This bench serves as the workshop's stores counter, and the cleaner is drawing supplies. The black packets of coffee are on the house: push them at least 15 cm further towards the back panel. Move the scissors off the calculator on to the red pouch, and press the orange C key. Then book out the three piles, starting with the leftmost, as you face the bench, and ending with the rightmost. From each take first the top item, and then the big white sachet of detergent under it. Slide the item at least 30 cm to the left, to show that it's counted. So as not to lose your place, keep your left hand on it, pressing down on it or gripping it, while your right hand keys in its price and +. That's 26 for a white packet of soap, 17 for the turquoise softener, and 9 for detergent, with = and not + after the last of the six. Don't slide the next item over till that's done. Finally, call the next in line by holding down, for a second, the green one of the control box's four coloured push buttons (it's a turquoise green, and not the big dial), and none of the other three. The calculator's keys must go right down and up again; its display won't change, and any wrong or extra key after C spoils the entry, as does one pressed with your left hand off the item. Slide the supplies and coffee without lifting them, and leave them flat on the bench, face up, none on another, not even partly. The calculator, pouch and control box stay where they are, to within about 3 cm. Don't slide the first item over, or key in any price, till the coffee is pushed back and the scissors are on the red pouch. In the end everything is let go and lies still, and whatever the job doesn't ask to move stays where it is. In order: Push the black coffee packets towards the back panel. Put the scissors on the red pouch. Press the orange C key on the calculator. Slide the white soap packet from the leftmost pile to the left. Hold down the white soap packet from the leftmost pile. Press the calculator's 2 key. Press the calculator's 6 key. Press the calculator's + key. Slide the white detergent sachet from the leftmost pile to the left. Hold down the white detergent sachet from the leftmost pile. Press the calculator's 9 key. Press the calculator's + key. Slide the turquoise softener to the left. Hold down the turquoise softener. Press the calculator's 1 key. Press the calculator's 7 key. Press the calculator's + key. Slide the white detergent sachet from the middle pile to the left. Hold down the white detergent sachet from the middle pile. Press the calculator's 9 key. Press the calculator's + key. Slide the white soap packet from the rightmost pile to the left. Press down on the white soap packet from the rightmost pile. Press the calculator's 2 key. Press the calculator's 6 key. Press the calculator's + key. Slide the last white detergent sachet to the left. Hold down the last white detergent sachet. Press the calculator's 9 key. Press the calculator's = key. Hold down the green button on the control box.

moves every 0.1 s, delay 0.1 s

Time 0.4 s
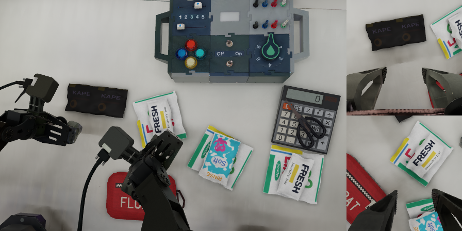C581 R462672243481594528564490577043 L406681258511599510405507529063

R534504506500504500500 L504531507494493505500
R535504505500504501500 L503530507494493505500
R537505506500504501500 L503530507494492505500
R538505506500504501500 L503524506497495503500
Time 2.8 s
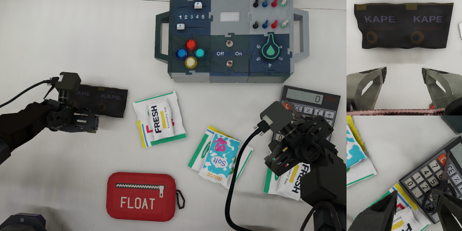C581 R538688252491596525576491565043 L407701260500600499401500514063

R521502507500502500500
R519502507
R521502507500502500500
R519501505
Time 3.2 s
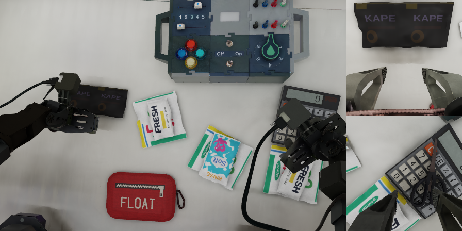C581 R547690253491597524577491563043 L407701259500600498401500514063

R515500506
R509499506
R508499505501501500500
R507498504
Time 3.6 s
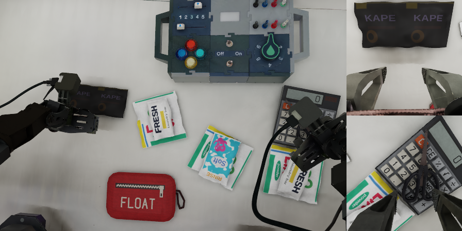C581 R551691253492597524578491562043 L407701259500600498401500514063

R508498504
R509498504501502500500
R509498504
R508498504
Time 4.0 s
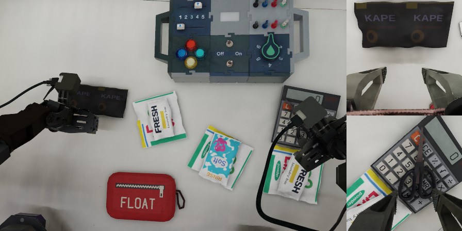C581 R554692253492597524578491562043 L407701259500600498401500514063

R505497504
R502497504
R501498503
R501498503
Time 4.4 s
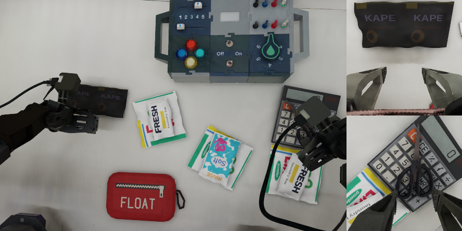C581 R555692253493597524579491561043 L407701259500600498401500514063

R500497503
R500498503
R500498502
hold
hold
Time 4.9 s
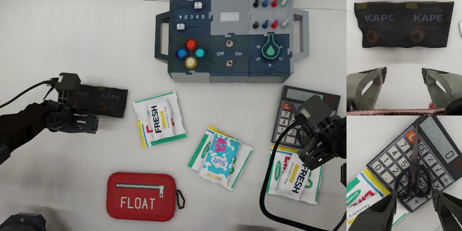C581 R556691254492597525579491561043 L407701259500600498401500514063

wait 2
R497506507500501499500 L502509504
R494514512 L503518507
R490523520500502500500 L503527506
R487529524 L502530504
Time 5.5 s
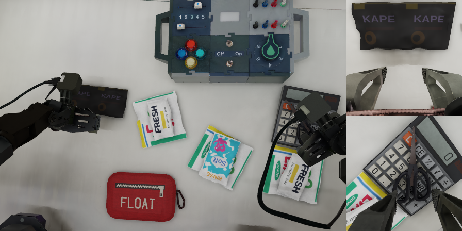C581 R556693256493597525580490559043 L407703260500600499401500514063

R489521518501501500500 L501522502
R492519513 L501518502
R495521509500502500500 L501517502
R496520507 L502512512
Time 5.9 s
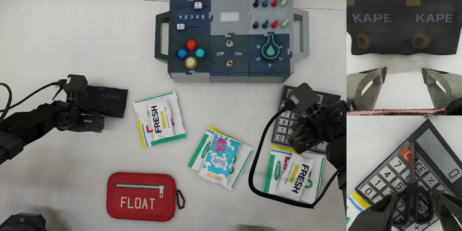C581 R553702262494597525581490558043 L407711260500600499401500514063

R497516504 L504506524
R497509503 L504503532
R497504502 L503502534
R497501501 L502501539500499500500
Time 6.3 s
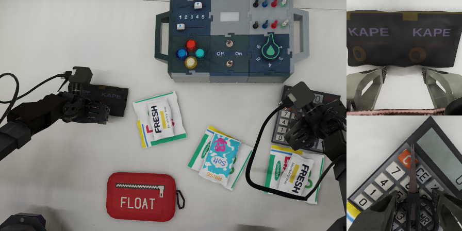C581 R553707263494597525582491556043 L410713268500600499401500514062

R497501501 L501501542501498500500
R497500501 L501501543
R497500501 L500500543500498500500
R498499501 L500499542
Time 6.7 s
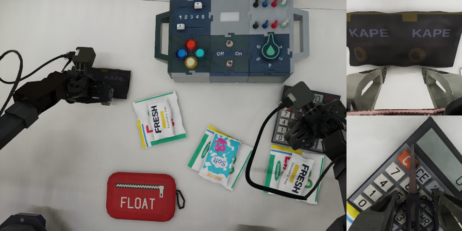C581 R553707264494597525582491556043 L412713281500600499401500512062

R498499500 L500498541501499500500
L499498540
L499498538
L499498536501499500500
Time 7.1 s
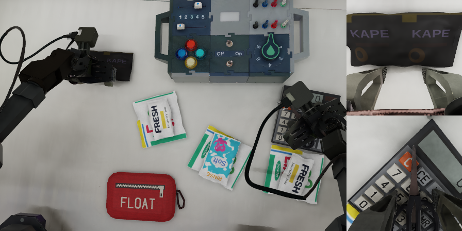C581 R552707264494597525582491557043 L414712294500600499401500511062

L498498535
L498497533
L497497531
L496497529
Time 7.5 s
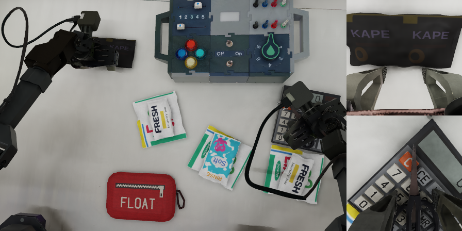C581 R552707264494597525582491557043 L416712304500600499401500510062

L496497529501499499500
L496497527504499499500
L496496525508499499500
L496485514507500499500
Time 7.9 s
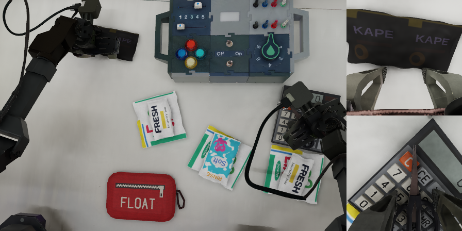C581 R552708264494597525582491557043 L416712312501600501400501510062

L495475504504500500500
L495474501
L496470499
L496471496
